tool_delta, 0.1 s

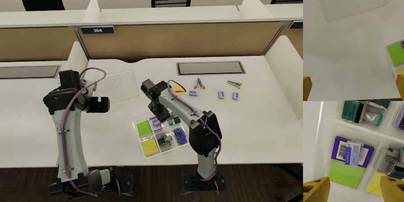R 26 776 404, 4 100 8, 60 4 -80, 56. L -259 602 362, 1 89 46, 100 -1 -1, 94. Camera 915, -2 84 54, 100 2 0

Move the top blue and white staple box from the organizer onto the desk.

R480487516496495515499
